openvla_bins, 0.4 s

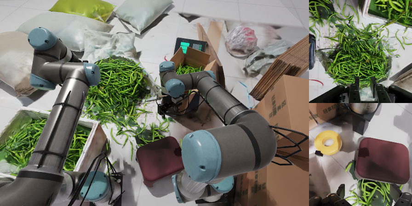R 92 70 988, 11 79 61, -85 39 -35, 88. L -370 -166 853, -2 13 99, -100 5 -3, 25. Camera 1228, 0 -57 -82

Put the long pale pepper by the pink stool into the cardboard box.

128 127 128 128 128 128 255 128 128 128 128 128 128 70
